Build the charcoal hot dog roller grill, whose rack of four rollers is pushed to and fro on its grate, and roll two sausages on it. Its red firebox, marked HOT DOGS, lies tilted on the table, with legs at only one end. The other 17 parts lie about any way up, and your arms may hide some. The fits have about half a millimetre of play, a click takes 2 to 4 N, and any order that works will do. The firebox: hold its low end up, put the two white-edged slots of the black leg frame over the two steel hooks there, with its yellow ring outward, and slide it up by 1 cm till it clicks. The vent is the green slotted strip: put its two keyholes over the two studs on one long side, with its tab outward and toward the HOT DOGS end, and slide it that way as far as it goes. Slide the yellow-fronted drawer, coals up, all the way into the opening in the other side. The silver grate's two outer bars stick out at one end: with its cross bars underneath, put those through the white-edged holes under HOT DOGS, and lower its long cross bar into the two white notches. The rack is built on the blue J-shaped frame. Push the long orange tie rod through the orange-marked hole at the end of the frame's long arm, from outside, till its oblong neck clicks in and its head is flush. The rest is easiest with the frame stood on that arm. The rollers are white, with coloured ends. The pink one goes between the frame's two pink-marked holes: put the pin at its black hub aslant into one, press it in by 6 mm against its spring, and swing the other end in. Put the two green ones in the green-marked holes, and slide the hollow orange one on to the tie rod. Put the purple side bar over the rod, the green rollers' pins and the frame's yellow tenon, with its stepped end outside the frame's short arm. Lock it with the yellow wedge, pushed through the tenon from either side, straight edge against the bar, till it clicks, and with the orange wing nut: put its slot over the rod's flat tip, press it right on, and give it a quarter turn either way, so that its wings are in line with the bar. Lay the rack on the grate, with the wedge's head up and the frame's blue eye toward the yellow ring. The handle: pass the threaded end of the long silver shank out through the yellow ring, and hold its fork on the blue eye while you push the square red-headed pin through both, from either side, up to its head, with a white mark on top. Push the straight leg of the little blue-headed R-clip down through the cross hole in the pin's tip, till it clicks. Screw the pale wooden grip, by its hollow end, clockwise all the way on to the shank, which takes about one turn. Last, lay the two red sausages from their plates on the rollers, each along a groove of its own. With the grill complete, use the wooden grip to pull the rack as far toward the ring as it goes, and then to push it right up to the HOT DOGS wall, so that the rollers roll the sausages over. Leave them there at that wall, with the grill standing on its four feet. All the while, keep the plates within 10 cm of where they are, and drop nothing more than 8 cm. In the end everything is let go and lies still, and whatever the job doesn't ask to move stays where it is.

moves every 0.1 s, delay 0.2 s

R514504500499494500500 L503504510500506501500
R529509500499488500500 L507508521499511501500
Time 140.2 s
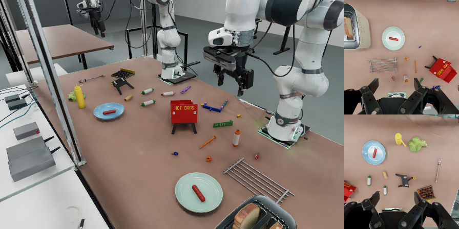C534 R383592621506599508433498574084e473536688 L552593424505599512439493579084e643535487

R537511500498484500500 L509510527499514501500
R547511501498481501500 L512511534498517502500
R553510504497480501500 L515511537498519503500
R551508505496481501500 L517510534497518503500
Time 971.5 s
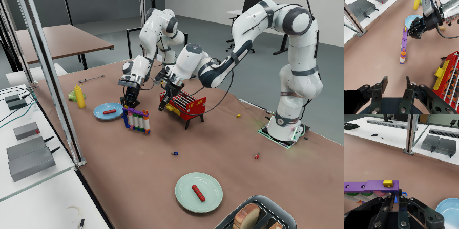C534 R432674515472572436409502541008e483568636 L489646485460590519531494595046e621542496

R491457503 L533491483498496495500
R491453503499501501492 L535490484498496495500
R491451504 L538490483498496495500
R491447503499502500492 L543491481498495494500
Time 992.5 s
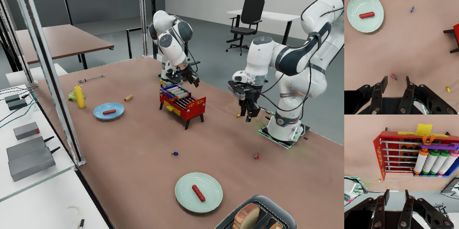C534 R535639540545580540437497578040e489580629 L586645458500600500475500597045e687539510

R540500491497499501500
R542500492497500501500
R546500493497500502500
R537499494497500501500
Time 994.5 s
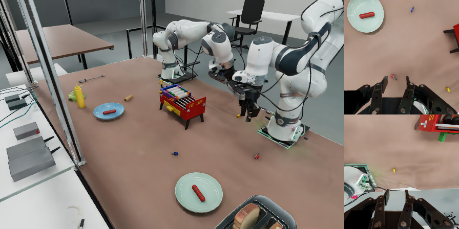C534 R590644541537587532438497579040e519594628 L586645458500600500475500597045e687539510

R529526503498500498500e505501502
R524530499498500497500e505507500
R519538497499499497500
R515542496499499498500e507524498
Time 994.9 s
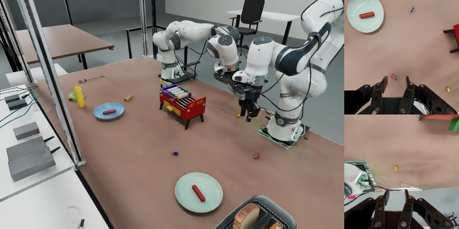C534 R598649543537587532439497579040e522595629 L586645458500600500475500597045e687539510

R515544494498498497500e510532498
R515546492497498497500e510532499
R514543491496498496500
R512538491495497496500e508526500
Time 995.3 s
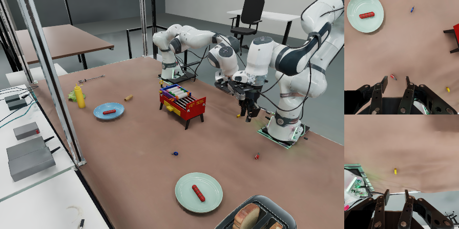C534 R600663544537586534439495579040e523601628 L586645458500600500475500597045e687539510

R510524492495497497500
R509518494495497497500
R508513494495497498500
R507512495495497498500e503504501
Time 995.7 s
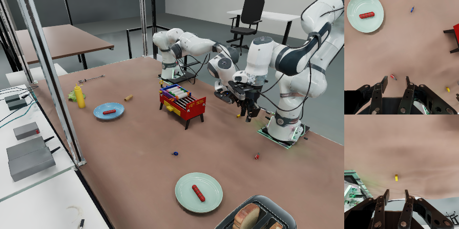C534 R601675543539586534440495580040e524609628 L586645458500600500475500597045e687539510

R507513496496497498500
R506513497496497499500e502503501
R506512497496497499500
R506511496496497499500
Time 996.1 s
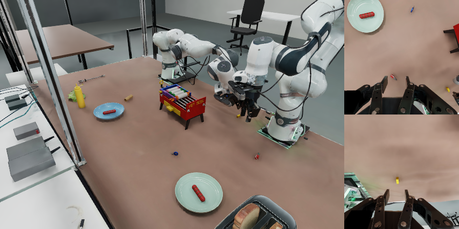C534 R601679542539586533440496580040e524611628 L586645458500600500475500597045e687539510

R506509497496497498500
R507508496495497498500e501497500
R507507496495497498500
R506504498496496498500e500495500
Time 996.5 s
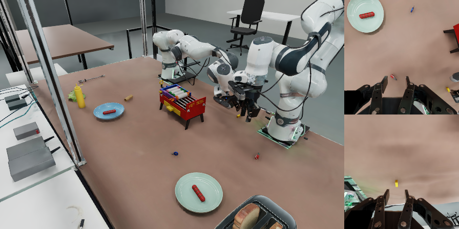C534 R601683542539586533440496580040e524612628 L586645458500600500475500597045e687539510

R504501500497496499500e500495500
R503499499497496499500
R504498499497496499500
R505497499497496498500
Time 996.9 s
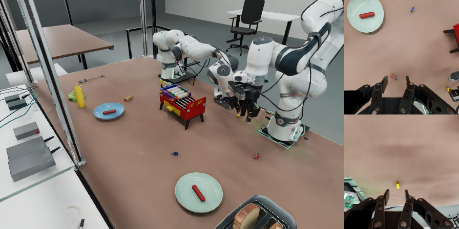C534 R601685542539586532440497580040e524612628 L586645458500600500475500597045e687539510

R505497500497496498500e500495500
R506497500497496498500
R506497500498496498500
R506497500498497497500
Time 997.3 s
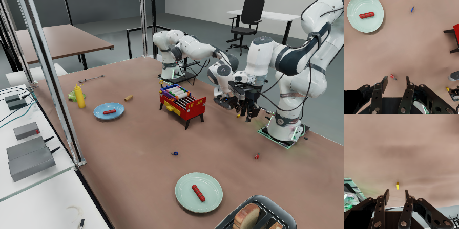C534 R601685542538587532440497580040e524612628 L586645458500600500475500597045e687539510

R506497500498497497500e500495500
R506497500498497497500
R506497500498497497500
R506497500498497497500
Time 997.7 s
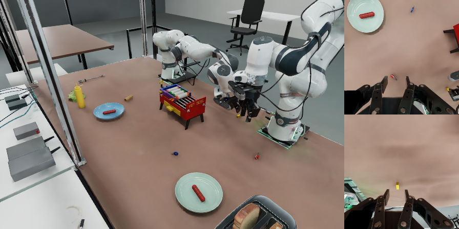C534 R601685542538587532440497580040e524613628 L586645458500600500475500597045e687539510

R506497500498497497500
R506497500498497498500
R505497501
R503497501
R503497500
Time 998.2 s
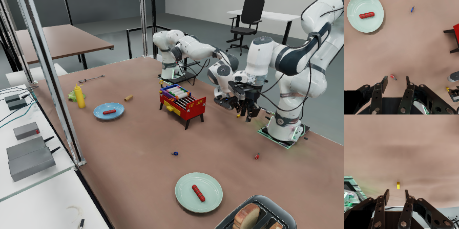C534 R602685541539586532438499579040e524613628 L586645458500600500475500597045e687539510

R502497500
R502497500e499494500
R502496499e499494500
R501496499e499494500
